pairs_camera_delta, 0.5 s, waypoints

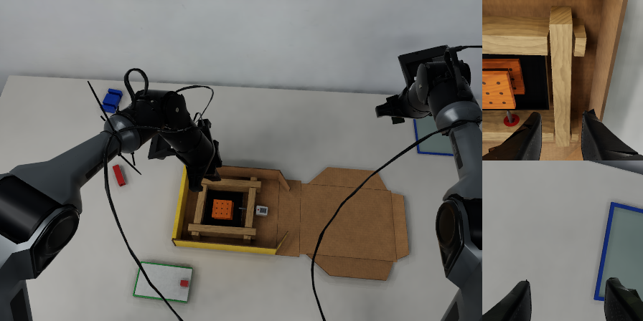R 338 -101 831, 16 9 98, 97 -21 -14, 43. L -53 20 817, 34 45 82, 8 -89 46, 24. Camera 821, 0 -46 -89

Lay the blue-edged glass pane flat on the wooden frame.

R: position x=+95 y=-18 z=-5 rotation rx=+0.0 ry=+8.5 rz=+4.8 grip=+11 | L: position x=+0 y=+0 z=+0
